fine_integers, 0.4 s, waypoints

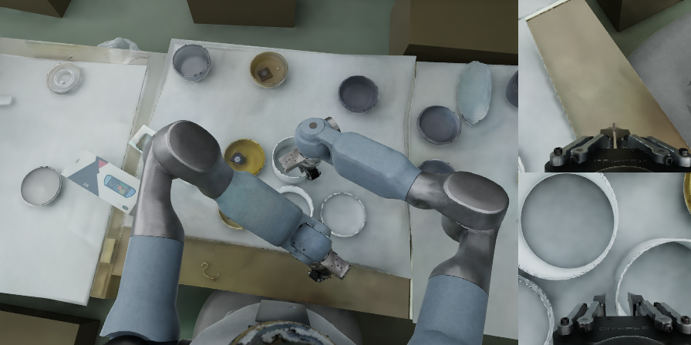R 483 -41 54, 0 0 -100, 81 58 0, 27. L 187 -132 56, -19 -28 -94, -83 56 0, 6. Camera 142 13 1132, 30 8 -95, 11 -99 -5
48339,-4110,5356,-14355,-27935,55,2744,18706,-13206,5599,13267,-24909,2306,552

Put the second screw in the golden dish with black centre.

48348,-4929,9053,-14292,-27969,77,2846,18709,-13225,5601,13256,-24917,2312,0
